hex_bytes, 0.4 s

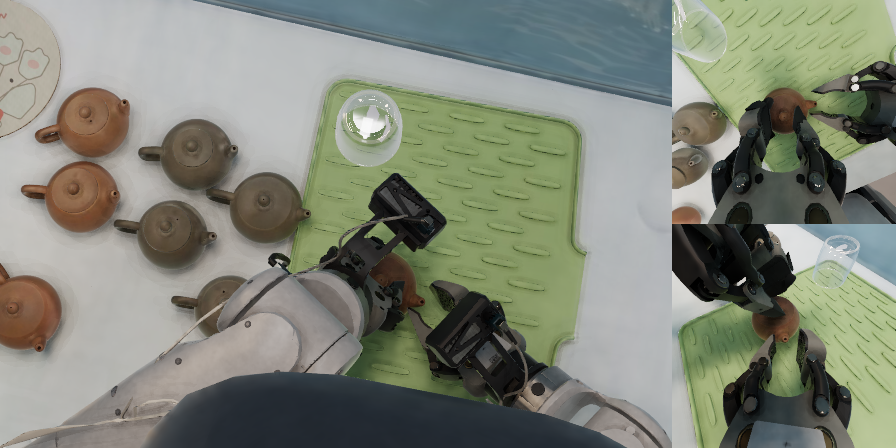R 95 971 135, -66 37 65, 71 0 71, 29. L 49 947 160, 35 87 36, 72 0 -70, 25. Camera 1012, 0 97 22, 100 0 0

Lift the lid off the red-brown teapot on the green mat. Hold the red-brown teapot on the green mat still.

7F97F8802800800800CBF7FD802802800800800D43
